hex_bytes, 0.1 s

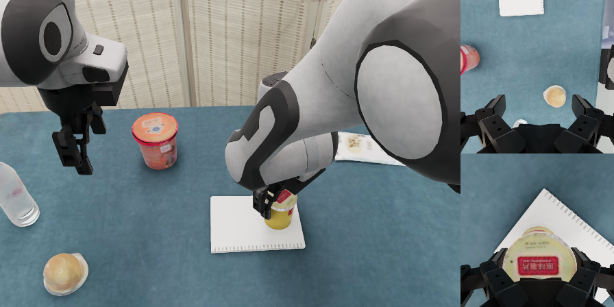R 112 703 495, 8 99 -8, -74 0 -67, 79. L -226 452 427, 1 100 0, 0 0 -100, 85. Camera 767, 0 73 68, 100 0 0

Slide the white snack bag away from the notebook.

800800800800800800000800800800800800800003
